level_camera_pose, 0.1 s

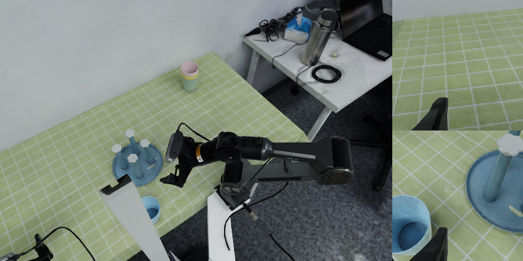R -81 711 377, -72 68 14, 17 -1 98, 100. L -459 732 139, -51 37 78, 85 6 52, 100. Camera 878, 0 82 58, 100 0 0
R480678344428568514517499598100 L385683285449537578585506552100

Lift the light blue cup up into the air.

R476677335433574500499499600100
